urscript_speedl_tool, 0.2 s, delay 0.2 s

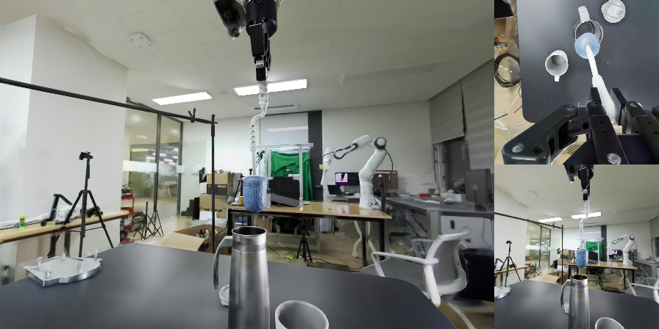R 33 -240 454, 1 100 2, 27 -3 96, 13. Camera 352, 0 -7 100, 100 0 0

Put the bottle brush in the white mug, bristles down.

speedl(in_tool([-0.138, -0.116, 0.207, 0.00, 0.00, 0.00]), a=5)
rq_move(255)
